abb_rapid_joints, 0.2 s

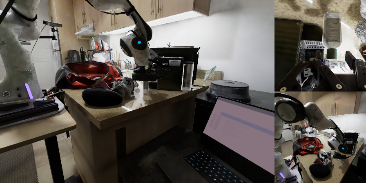R joints -50 38 21 -110 73 138 -135, 638 -209 104, 64 52 -57, -64 77 -2, 54. Camera 2 -862 247, 63 73 -27, 76 -65 0
MoveAbsJ [-49.7,37.7,20.9,-110.1,72.9,138.0,-135.4], vmax, fine, tool0;
g_MoveTo 54.5;

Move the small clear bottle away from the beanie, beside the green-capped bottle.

MoveAbsJ [-50.9,33.4,18.5,-113.0,69.8,134.4,-134.0], vmax, fine, tool0;
g_MoveTo 54.3;
